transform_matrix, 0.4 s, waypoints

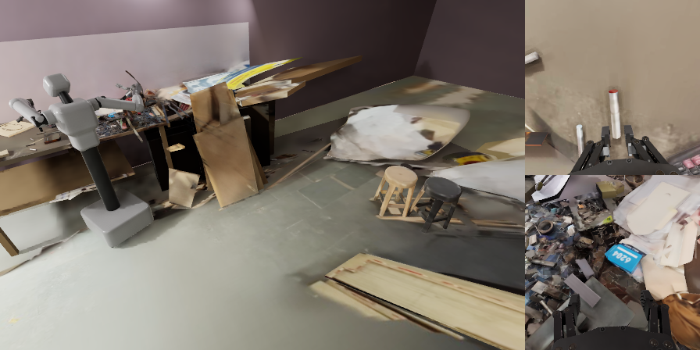R 359 -543 144, 72 40 -57, 48 -88 -1, 72. L 570 128 29, 0 1 -100, 97 -26 0, 18. Camera -2399 723 1097, 49 -66 -57, -80 -60 0
right matrix: 0.501 0.482 0.719 0.359 0.263 -0.876 0.404 -0.543 0.825 -0.013 -0.565 0.144; gripper: 0.072
left matrix: 0.256 0.967 0.002 0.570 0.967 -0.256 0.014 0.128 0.014 -0.002 -1.000 0.029; gripper: 0.018

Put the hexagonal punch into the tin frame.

left matrix: 0.259 0.966 0.000 0.570 0.966 -0.259 0.015 0.128 0.014 -0.004 -1.000 0.015; gripper: 0.019
